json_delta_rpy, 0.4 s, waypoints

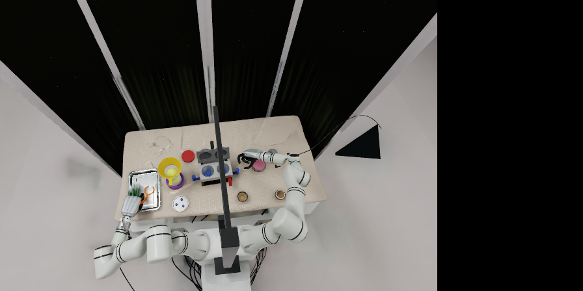R 446 -151 66, -46 70 -55, 83 56 2, 35, tips -17 88 122, -34 116 149, -43 76 115, -55 77 96, -72 81 90. L 286 425 63, 39 -41 -82, 82 -26 52, 17, tips 8 88 114, 30 106 149, 28 82 89, 43 83 79, 60 85 70. Camera -151 24 1340, 51 -3 -86, -9 -100 -2

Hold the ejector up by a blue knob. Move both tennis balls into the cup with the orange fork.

{"right": {"position": {"x": 0.2, "y": 0.2, "z": -0.2}, "rotation": {"roll": 0.0, "pitch": 0.0, "yaw": 0.1}, "grip": 0.38, "thumb": {"thumb_x": 0.3, "thumb_y": 0.5, "thumb_z": -0.8}, "index": {"index_x": 0.0, "index_y": -0.1, "index_z": 0.0}}, "left": {"position": {"x": 0.5, "y": -3.2, "z": -10.5}, "rotation": {"roll": -0.3, "pitch": 0.0, "yaw": -0.5}, "grip": 0.00, "thumb": {"thumb_x": 0.1, "thumb_y": -0.1, "thumb_z": 0.5}, "index": {"index_x": 0.0, "index_y": -0.5, "index_z": -0.2}}}
